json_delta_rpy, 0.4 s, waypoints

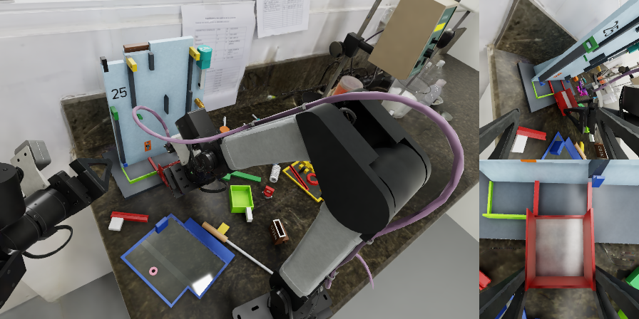R 343 -139 47, 46 12 -88, 24 -97 -1, 68. L 327 53 151, 73 -59 -34, -21 -67 72, 90. Camera -34 6 597, 54 -41 -74, -41 -89 20

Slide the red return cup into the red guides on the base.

{"right": {"position": {"x": -0.8, "y": -0.9, "z": -4.4}, "rotation": {"roll": 0.0, "pitch": 2.1, "yaw": -0.5}, "grip": 0.30}, "left": {"position": {"x": 0.1, "y": 0.1, "z": 0.0}}}
